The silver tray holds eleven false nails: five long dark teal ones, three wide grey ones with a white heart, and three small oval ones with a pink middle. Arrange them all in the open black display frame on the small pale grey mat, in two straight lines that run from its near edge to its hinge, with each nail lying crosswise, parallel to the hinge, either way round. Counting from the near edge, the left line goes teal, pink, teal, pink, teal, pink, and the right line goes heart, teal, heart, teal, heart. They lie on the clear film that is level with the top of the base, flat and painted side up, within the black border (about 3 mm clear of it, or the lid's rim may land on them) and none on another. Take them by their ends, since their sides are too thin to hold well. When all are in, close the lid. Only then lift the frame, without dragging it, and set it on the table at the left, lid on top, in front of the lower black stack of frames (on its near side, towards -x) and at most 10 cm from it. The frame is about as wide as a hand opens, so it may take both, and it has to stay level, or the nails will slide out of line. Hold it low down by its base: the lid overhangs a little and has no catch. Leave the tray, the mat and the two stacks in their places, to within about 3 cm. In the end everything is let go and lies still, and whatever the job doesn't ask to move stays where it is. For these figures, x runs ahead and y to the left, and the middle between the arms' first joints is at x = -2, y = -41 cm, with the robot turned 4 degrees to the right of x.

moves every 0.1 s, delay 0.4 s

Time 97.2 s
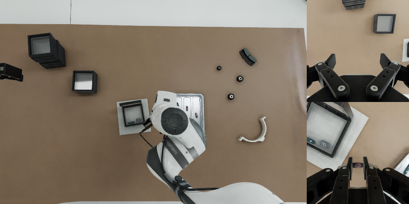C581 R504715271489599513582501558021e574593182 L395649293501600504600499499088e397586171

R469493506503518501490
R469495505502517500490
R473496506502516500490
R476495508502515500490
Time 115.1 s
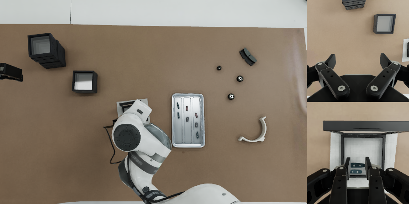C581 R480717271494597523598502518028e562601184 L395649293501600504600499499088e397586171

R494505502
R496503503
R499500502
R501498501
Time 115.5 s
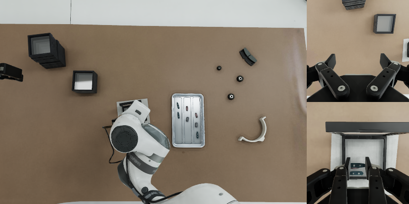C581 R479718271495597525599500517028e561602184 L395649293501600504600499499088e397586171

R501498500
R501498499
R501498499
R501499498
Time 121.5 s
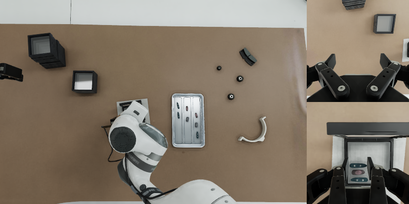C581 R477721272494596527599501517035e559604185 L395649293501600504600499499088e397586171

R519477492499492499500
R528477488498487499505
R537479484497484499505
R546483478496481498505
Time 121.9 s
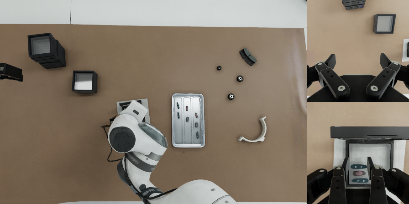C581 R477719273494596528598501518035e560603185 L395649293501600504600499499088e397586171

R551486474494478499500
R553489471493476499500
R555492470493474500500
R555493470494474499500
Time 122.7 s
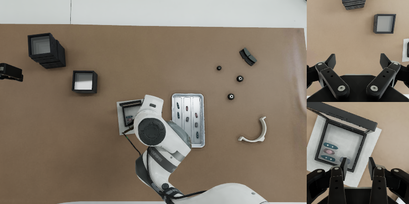C581 R497714271491598518584498554040e573594182 L395649293501600504600499499088e397586171

R540494473499482502500
R541494472500480503500
R533494475500484503500
R539494475501483504500
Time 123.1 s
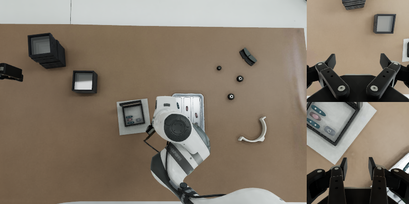C581 R511714267489599511567499574040e580590179 L395649293501600504600499499088e397586171

R542493474501480505500
R535494476501484505500
R540494476502483505500
R543494475502481506500
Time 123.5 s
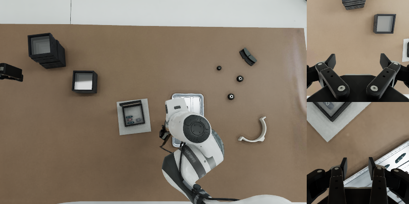C581 R520714263487599509553499585040e584587175 L395649293501600504600499499088e397586171

R535494477502485506500
R540495477502484506500
R542497476502482506500
R534497478502486505500
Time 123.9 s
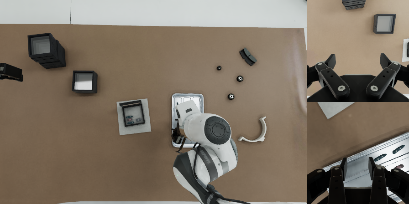C581 R530714260482598506535501594040e588585171 L395649293501600504600499499088e397586171

R533500478501487504500
R529501478500488504500
R524500479500489504500
R522502479499491504500
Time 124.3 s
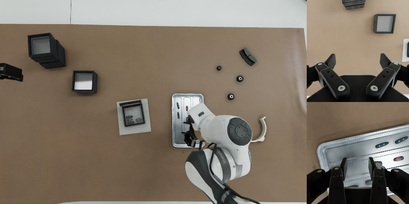C581 R540714258477597504518500598040e591583167 L395649293501600504600499499088e397586171

R519503480499493504500
R516503480499494504500
R512501482499495503500
R509502484499497503500
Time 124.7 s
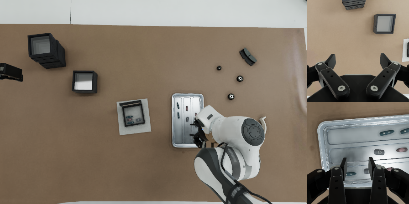C581 R547716256476597502507500600040e593583166 L395649293501600504600499499088e397586171

R507503485499498503500
R507505485499498503500
R508507486499498503500
R508508488499499503500
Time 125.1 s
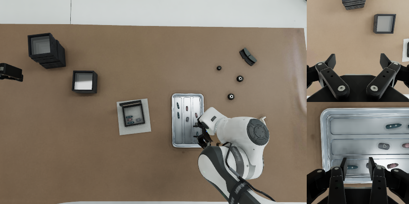C581 R550718254476597500501500600040e593583166 L395649293501600504600499499088e397586171

R507507490500500503500
R506506491
R505505492
R505504493
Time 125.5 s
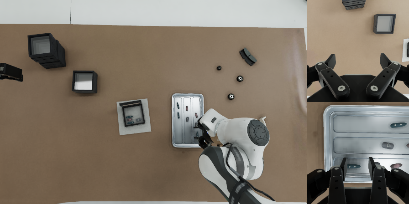C581 R551720253475597499499501600040e594583166 L395649293501600504600499499088e397586171

R504503493
R504503493
R504503494
R503501495
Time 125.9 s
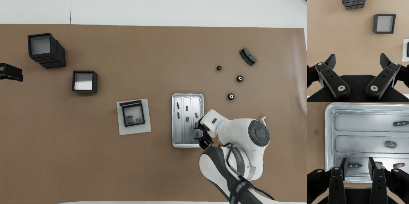C581 R551720252475597499499501600040e594583166 L395649293501600504600499499088e397586171

R500499497
R498497498
R497496498
R498496499
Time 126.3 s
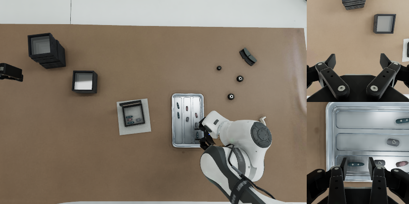C581 R553722251473596499500501600040e594583166 L395649293501600504600499499088e397586171

R499496499
R500496499
R501497499
R501498498
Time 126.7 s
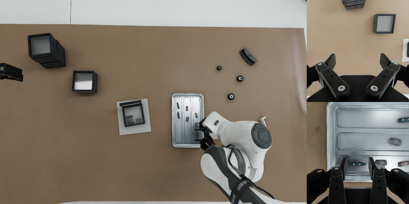C581 R552722251473596499499501600040e594583166 L395649293501600504600499499088e397586171

R501499498
hold
hold
hold
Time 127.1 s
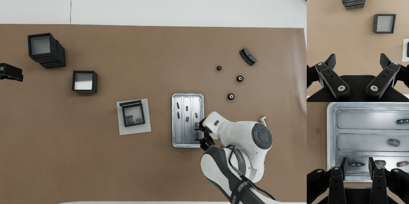C581 R552721251473596500499500600040e594583166 L395649293501600504600499499088e397586171

hold
R500503500
R500506500
R500506500
R500508501
R499509502
R499509502
R499509503
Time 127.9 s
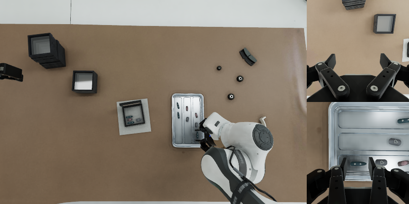C581 R552721250473596500500500600040e594582165 L395649293501600504600499499088e397586171

R499509504
R499509505
R499509505
R499509505
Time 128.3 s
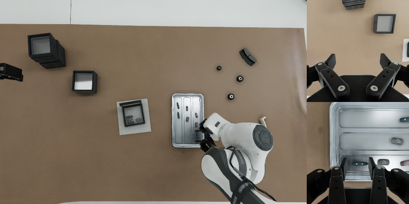C581 R552722249472596499501501600040e594582165 L395649293501600504600499499088e397586171

R499509505
R499509505
R499509505
R499507504
R498505504
R497501504
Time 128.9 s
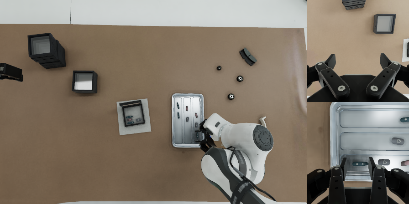C581 R552722250472596500500500600040e594583166 L395649293501600504600499499088e397586171

R497498504
R497499503
R498499502
hold
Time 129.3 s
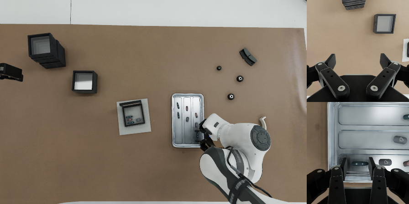C581 R553724250473596500500500600040e593583167 L395649293501600504600499499088e397586171

hold
hold
hold
hold
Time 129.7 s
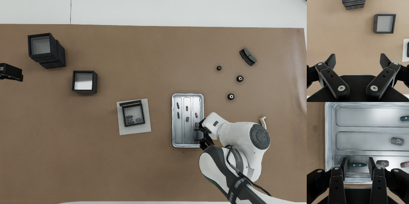C581 R552724251473596500500500600040e593583168 L395649293501600504600499499088e397586171

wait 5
R501499499499500500460
R501499499499500500460
R501499500500500500461
R501500499500500500472
R501500499500500500472
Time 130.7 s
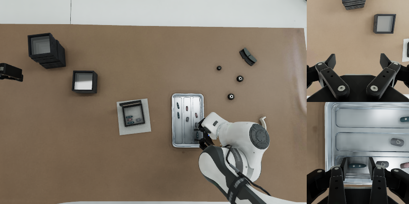C581 R552724251473596499499500600039e593583168 L395649293501600504600499499088e397586171

R501500499500500500472
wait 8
R501497499
R501495499
R499486500
R497478500500502500490
R491471503500505500490
R487468505501508499490
R480470507501512498490
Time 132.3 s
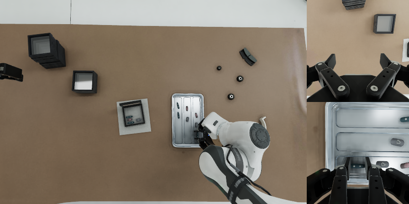C581 R552724251473596499500501600028e593583167 L395649293501600504600499499088e397586171

R476475508501514497490
R470481510500518495490
R465485513500521494490
R461490516499524494490
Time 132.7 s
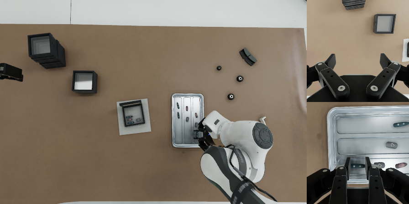C581 R549718252471596501506501600028e594582164 L395649293501600504600499499088e397586171

R457494519500526493490
R455500521499526494490
R452504523499526494490
R451507524499526496490
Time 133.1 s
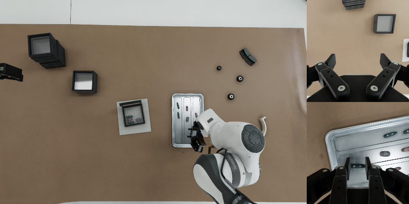C581 R540712253476597504526502597028e593582163 L395649293501600504600499499088e397586171

R451508525499527496490
R451507524500527498490
R451506523500526499490
R451505522502526500490
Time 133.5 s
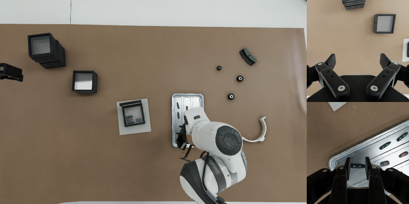C581 R528710257483598508551501586028e590583166 L395649293501600504600499499088e397586171

R451504522503526501490
R451504521504527501490
R452504522506527502490
R453506522506526501490
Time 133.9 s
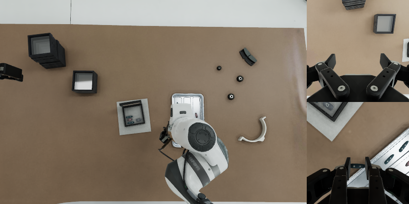C581 R516711261486598512573502569028e585586173 L395649293501600504600499499088e397586171

R455507522507524501490
R465507519506517501490
R468509518505515500490
R472509517504513500490
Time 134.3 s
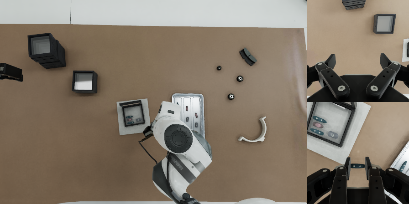C581 R504711265489598518589502546028e579589177 L395649293501600504600499499088e397586171

R476508516504512499490
R478510514504510499490
R480510512504508498490
R482511511504507498490
